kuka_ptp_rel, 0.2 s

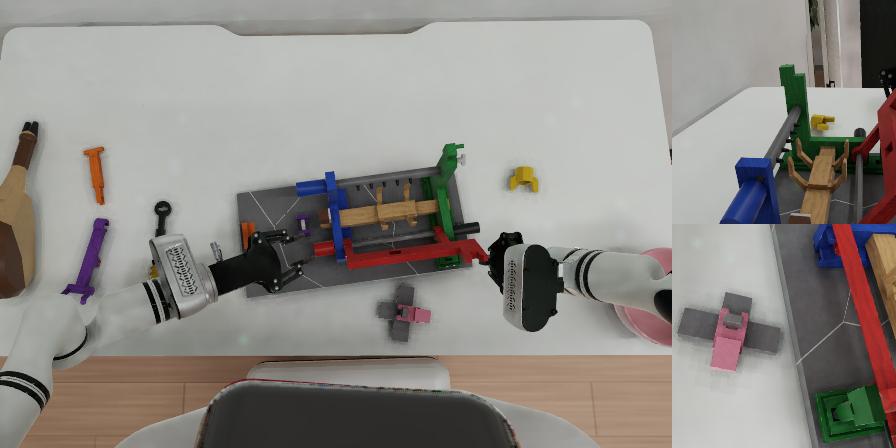R joints 10 73 -134 -102 62 41 -58, 260 -216 73, 24 35 -91, 97 -1 25, 0. L joints 1 -103 120 63 51 51 -50, 274 70 107, 37 -84 -39, -93 -36 -12, 30. Camera 145 3 861, 22 1 -98, -2 -100 -2

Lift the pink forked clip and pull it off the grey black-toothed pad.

R: PTP_REL {A1 -4.25, A2 -1.17, A3 -1.04, A4 5.87, A5 20.19, A6 -6.55, A7 -20.05}
L: PTP_REL {A1 1.70, A2 1.12, A3 0.77, A4 3.32, A5 -2.00, A6 -1.42, A7 -7.33}
L: GRIP(28.9)
